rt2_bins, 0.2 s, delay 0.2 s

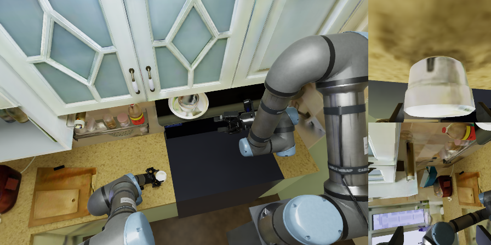R 436 -208 784, 24 92 -32, -9 -30 -95, 88. L 501 98 56, 21 -76 -62, 97 26 0, 88. Camera -2 26 1561, 52 -11 -85, -20 -98 0

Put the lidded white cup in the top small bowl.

0 128 128 128 128 128 128 0 128 128 128 128 128 128 118
